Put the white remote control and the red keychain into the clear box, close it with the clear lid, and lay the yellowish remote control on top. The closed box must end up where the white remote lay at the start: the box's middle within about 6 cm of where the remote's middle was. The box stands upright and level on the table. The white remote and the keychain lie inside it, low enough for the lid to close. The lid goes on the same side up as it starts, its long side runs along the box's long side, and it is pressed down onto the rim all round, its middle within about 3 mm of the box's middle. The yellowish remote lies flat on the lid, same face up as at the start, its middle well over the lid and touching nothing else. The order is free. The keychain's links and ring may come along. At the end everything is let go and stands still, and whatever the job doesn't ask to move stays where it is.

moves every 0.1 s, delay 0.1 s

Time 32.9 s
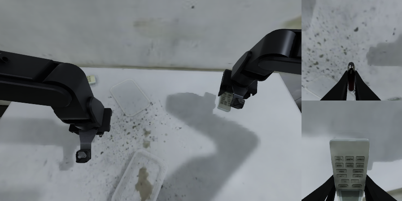C560 R571612316500600501407499536043e622525284 L461612283499600503400499503011e403530296

R519493496500471498490 L538499436497532499490e577517540
R519491499501472499490 L538498440498532499490e596510539
R519491500501474499490e513487484 L531496450500533501490
R519492498500475499490e517495480 L531496453499529499490
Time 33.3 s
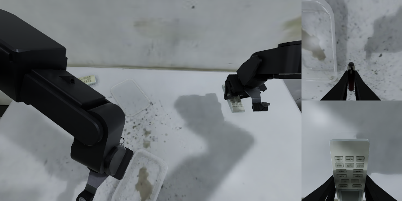C560 R577612315501600500400501491043e623514283 L476612260500600502410499544011e433538309

R513494499501484501490 L519498462498521500490
R511497500501491500490 L511498473498515500490
R509496502501496499490 L501498486498506500490
R509494505e507502491 L499498493499503499490e502506498
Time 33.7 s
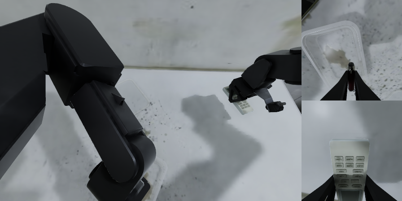C560 R580612313500600499406500466043e626514279 L485611248501600502424499565011e461541312

R506492507e507502492 L497498495
R503495505502502501490 L496498494
R504498501 L497497496
R505499500 L497497497
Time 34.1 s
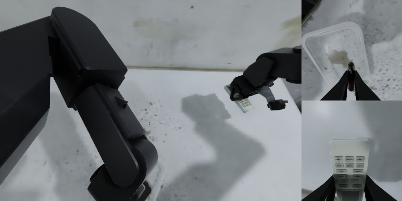C560 R581611315501600501406501466043e627515278 L485612248501600502425500566011e463542312

R505498501 L497498498
R503498501 L498499498
R501498502
R500498501
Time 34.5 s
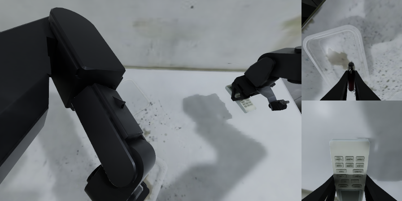C560 R582611315501600501405501467043e628515277 L484611247501600501425500566011e462543312

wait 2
L499504500
L498510500499499500490
L499519500500497500490
L499522501500497501490
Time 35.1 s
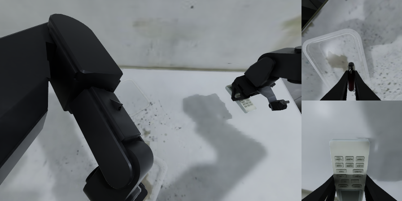C560 R582611315501600500405501467043e628515277 L483613246501600499425502566011e460546311

L500519503
L500516504501497501490
L502515506
L501515504
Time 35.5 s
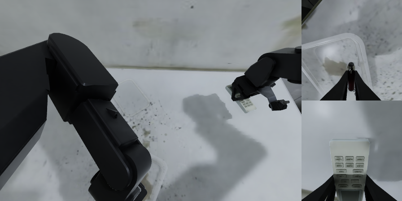C560 R582611315501600500405501467043e628515277 L483620245501600499425502566011e455553309

L501512504
L502510505e502501499
L502508505e504497501
L500508506
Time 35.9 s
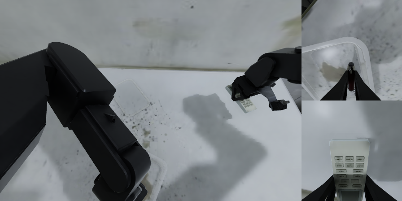C560 R582611315501600500405501467043e628515277 L483623245501600498424502565011e453557307

L502509506
L502509506
L501507504
L500505504
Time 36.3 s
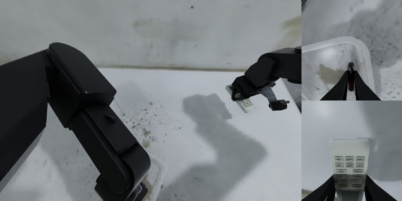C560 R582611315501600500405501467043e628515277 L483625245502600499424502565011e453557307

L500503504
L500503505
L500503504
L499503504
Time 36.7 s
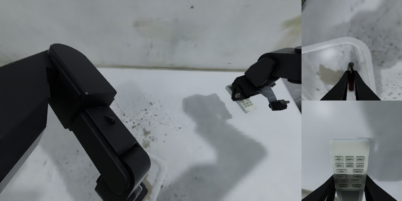C560 R582611315501600500405501467043e628515277 L483626245502600499424502565011e453558307

L500502503
L500501502
hold
hold
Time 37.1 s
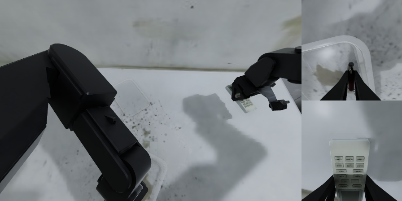C560 R582611315501600500405501467043e628515277 L483626246501600500424501564011e453558307

hold
L500499501500500500514
L500499501500500500507
L501499501501500500505
hold
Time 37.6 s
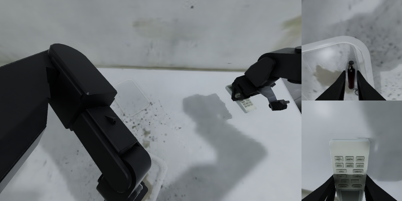C560 R582611315501600500405501467043e628515277 L483627246501600500424501564019e453558307

hold
hold
L500494499
L500488500
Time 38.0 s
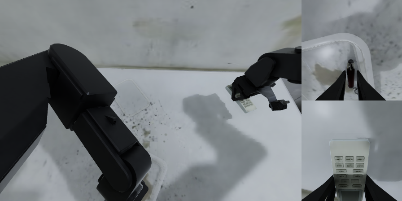C560 R582611315501600500405501467043e628515277 L483626246500600500423500564019e453557307

L503478501
L504468503500500497500
L502469507499497493500
L497475508496493491500
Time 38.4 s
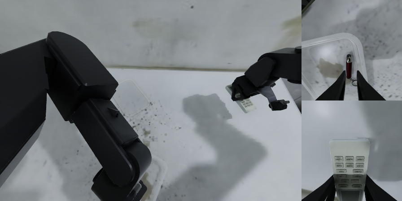C560 R582611315501600500405501467043e628515277 L482619247499600499422500562019e452552309

L490485512494487488506
L488489513494484487506
L489491505494486490500e440482487
L493492500496493493500e470478494
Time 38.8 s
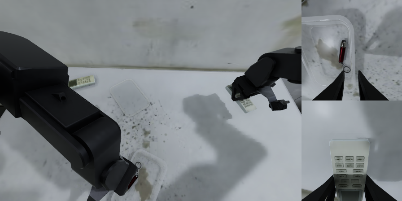C560 R582611315501600500405501467043e628515277 L479615253514599493412516545023e427547306

L495494503
L497496502
L500497498
L501497498
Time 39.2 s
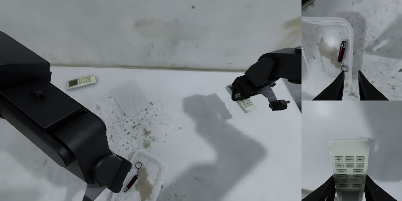C560 R582611315501600500405501467043e628515277 L478614253518598491411520541023e421543305

L501496498
L501496498
L501497498
L500498499
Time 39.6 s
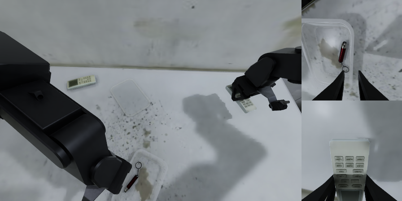C560 R582611315501600500405501467043e628515277 L478614253518598491412520542023e421543305

hold
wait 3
L501502501
L502505502
L504512502500501500500
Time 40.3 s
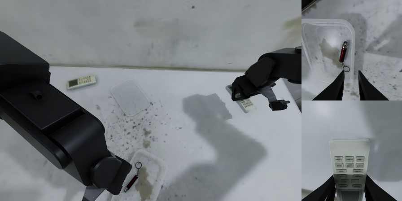C560 R582611315501600500405501467043e628515277 L478614253519598491412521542023e421544305

L503516501
L502515502
L503513500
L504512499e503515497
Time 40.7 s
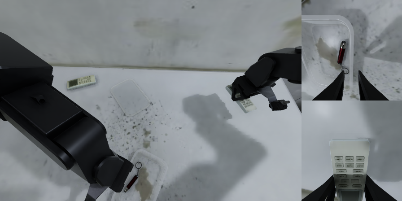C560 R582611315501600500405501467043e628515277 L479617254520598491412522543023e421545305

L503512500e501515496
L504511499
L504509503
L503509502
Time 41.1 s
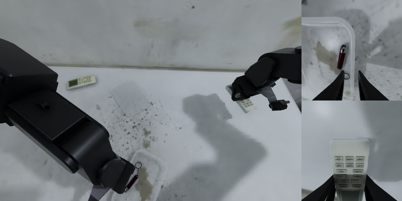C560 R582611315501600500405501467043e628515277 L480620253519598491413522543023e421548304

L502510500
L502509500
L501506500e501508497
L502504500e501507498
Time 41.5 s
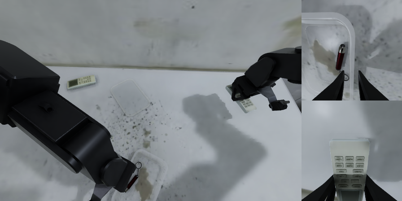C560 R582611315501600500405501467043e628515277 L480622253519598491412521543023e422549303

L503503499
L502502502
L502502502
L501502502
